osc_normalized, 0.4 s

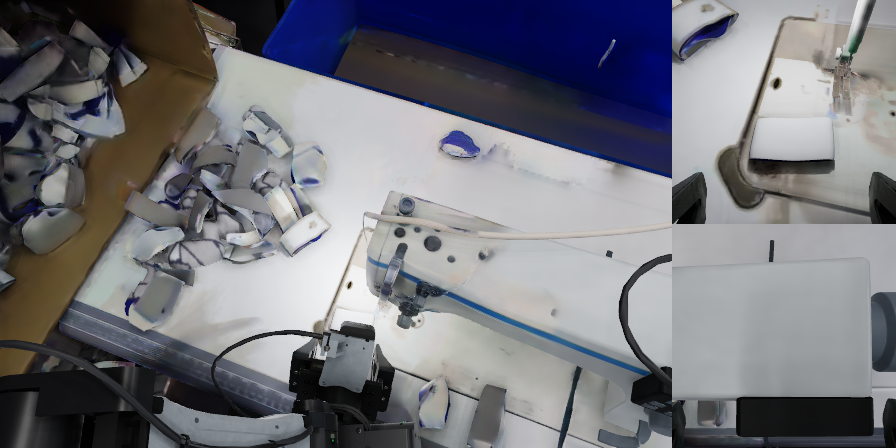R 273 -275 309, 47 0 -89, 1 -100 0, 98. L 215 78 52, 81 19 -55, 20 -98 -3, 82. Camera 46 27 812, 40 15 -90, 36 -93 0

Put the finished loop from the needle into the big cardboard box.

[0.000, 0.000, 0.000, 0.000, 0.000, 0.000, -1.00, 0.013, 0.005, -0.021, -0.001, -0.007, 0.008, -0.68]
